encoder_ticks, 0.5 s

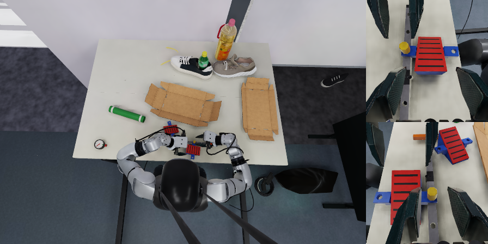R joints -17 -50 12 -10 25 18 70, 238 -74 63, 4 88 -47, 100 -5 0, 32. L joints -47 48 -44 -35 -36 58 -42, 199 -14 62, -4 -71 -71, -100 6 0, 63. Camera 14 4 1000, 33 0 -95, 6 -100 2
1851,1484,2186,1937,2332,2251,2845,32,1513,2595,1551,1652,1633,2705,1567,63

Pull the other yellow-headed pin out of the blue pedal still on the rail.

1861,1526,2226,1973,2290,2210,2820,32,1533,2546,1487,1702,1692,2664,1591,64
